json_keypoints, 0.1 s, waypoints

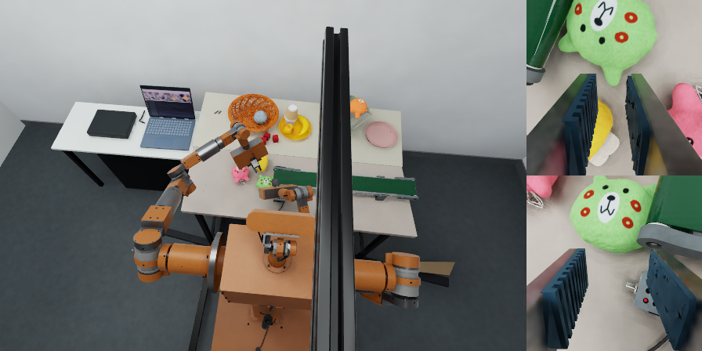R 447 28 95, 49 27 -83, 29 -95 -14, 36. L 551 106 104, -14 -32 -94, -51 83 -21, 16. Camera -183 29 1353, 49 3 -87, 8 -100 1
{"right": {"points": [388.8, -4.3, 195.0, 439.2, 54.3, 99.1, 455.1, 1.7, 91.4]}, "left": {"points": [568.3, 145.3, 216.3, 541.6, 121.6, 100.3, 560.3, 91.4, 107.8]}}

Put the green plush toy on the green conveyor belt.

{"right": {"points": [384.7, 28.2, 178.5, 445.0, 75.2, 83.0, 446.0, 28.4, 72.6]}, "left": {"points": [577.3, 90.3, 209.3, 566.3, 78.0, 89.7, 568.3, 52.5, 95.0]}}
